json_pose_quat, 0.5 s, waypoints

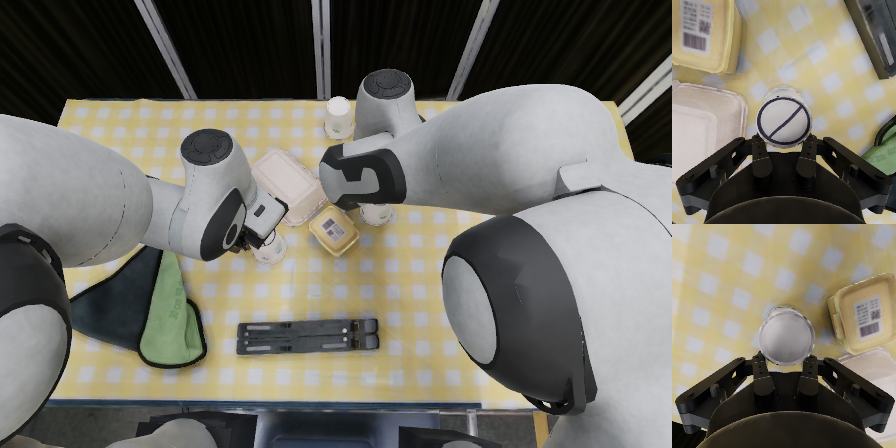R 545 -66 36, -1 0 -100, -45 89 0, 46. L 426 174 35, -1 0 -100, -87 49 1, 46. Camera 128 -24 841, 38 3 -92, 7 -100 -1
{"right": {"position": [0.545, -0.066, 0.036], "rotation": [0.006, 0.230, -0.973, -0.001], "gripper": 0.046}, "left": {"position": [0.426, 0.174, 0.035], "rotation": [0.003, 0.505, -0.863, -0.002], "gripper": 0.046}}

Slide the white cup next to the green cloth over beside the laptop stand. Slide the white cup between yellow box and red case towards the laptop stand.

{"right": {"position": [0.455, -0.095, 0.037], "rotation": [0.004, 0.246, -0.969, 0.000]}, "left": {"position": [0.380, 0.129, 0.036], "rotation": [0.001, 0.557, -0.830, 0.002]}}
